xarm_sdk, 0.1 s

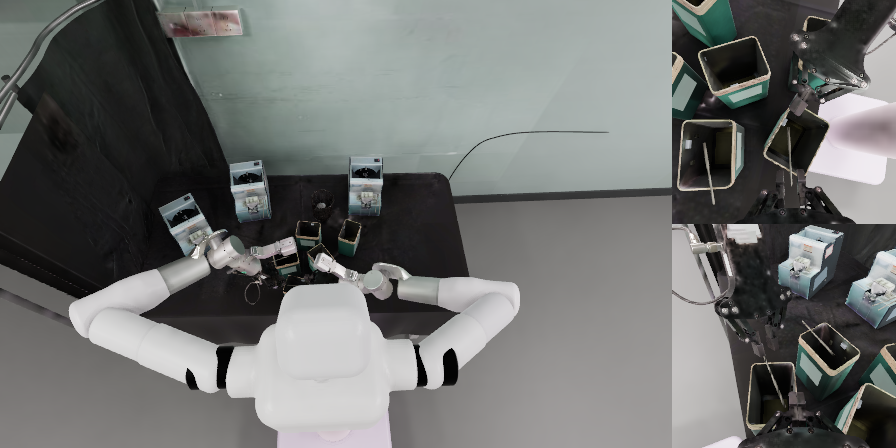R 317 50 158, 29 82 -50, 95 -32 4, 0. L 307 136 161, 1 -49 -87, -95 -27 14, 14. Camera -128 -20 1319, 48 -2 -88, -1 -100 1
right.set_servo_cartesian([317.2, 49.6, 158.0, 175.5, -60.2, 75.5])
right.set_gripper_position(0)
left.set_servo_cartesian([307.0, 135.9, 160.9, 171.1, -28.1, -70.0])
left.set_gripper_position(166)

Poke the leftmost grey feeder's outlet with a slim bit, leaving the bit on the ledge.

right.set_servo_cartesian([320.2, 52.7, 144.1, 175.7, -60.1, 75.6])
left.set_servo_cartesian([304.7, 134.0, 152.1, 170.6, -27.7, -70.0])
left.set_gripper_position(173)
